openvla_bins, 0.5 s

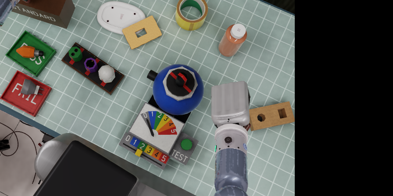R 175 32 843, -2 22 98, -2 -98 22, 72, tips -14 49 150, -28 133 148, -27 76 81, -46 83 80, -63 89 75. L -338 -306 1039, 0 23 97, 32 -92 22, 19, tips 13 74 141, 28 110 138, 26 80 79, 43 81 74, 61 89 69. Camera 1109, 0 -22 -98

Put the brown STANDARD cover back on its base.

128 128 128 128 128 128 194 128 128 128 128 128 128 128 128 128 128 128 128 128 128 128 158 153 83 127 129 141 0 128 128 128 128 128 128 128 128 128 128 128 128 128 128 128
